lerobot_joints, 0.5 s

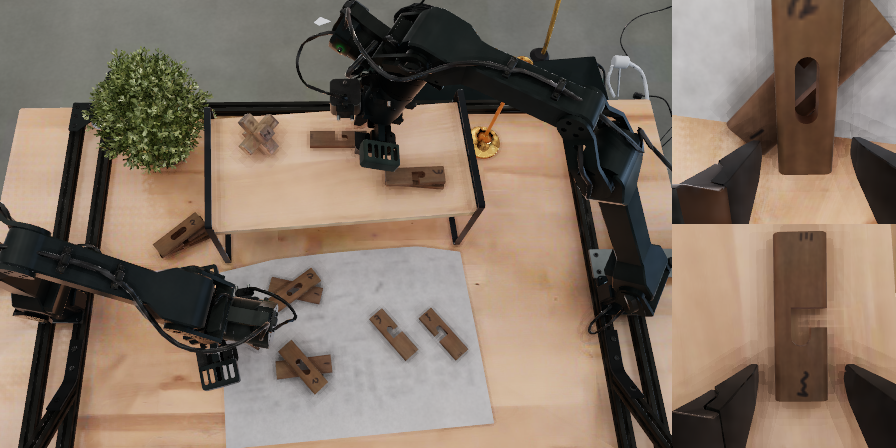R joints -30 126 125 -72 -10 -28, 226 -27 165, -1 31 -95, 100 -1 -1, 45. L joints -10 96 53 -48 0 -24, -54 204 25, 0 3 -100, -97 -24 -1, 46. Camera -201 26 926, 35 -2 -94, -2 -100 1
{"right_j1.pos": -30.0, "right_j2.pos": 126.5, "right_j3.pos": 125.0, "right_j4.pos": -71.8, "right_j5.pos": -10.1, "right_j6.pos": -28.5, "right_grip.pos": 57, "left_j1.pos": -10.0, "left_j2.pos": 96.1, "left_j3.pos": 52.8, "left_j4.pos": -47.9, "left_j5.pos": 0.0, "left_j6.pos": -24.2, "left_grip.pos": 58}

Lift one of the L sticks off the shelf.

{"right_j1.pos": -30.1, "right_j2.pos": 126.1, "right_j3.pos": 123.7, "right_j4.pos": -71.0, "right_j5.pos": -10.3, "right_j6.pos": -28.9, "right_grip.pos": 57, "left_j1.pos": -10.0, "left_j2.pos": 96.3, "left_j3.pos": 52.6, "left_j4.pos": -47.6, "left_j5.pos": 0.0, "left_j6.pos": -24.2, "left_grip.pos": 57}
